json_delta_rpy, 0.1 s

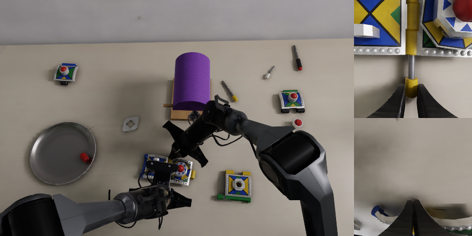R 288 35 18, -21 53 -82, -66 -70 -28, 0. L 168 63 20, 23 -2 -97, -16 -99 -1, 12. Camera 10 -1 872, 43 3 -90, 1 -100 -3

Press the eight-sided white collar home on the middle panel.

{"right": {"position": {"x": -2.5, "y": 0.3, "z": -0.3}, "rotation": {"roll": 0.0, "pitch": 0.4, "yaw": 0.3}}, "left": {"position": {"x": 4.0, "y": -1.3, "z": 0.4}, "grip": 0.00}}
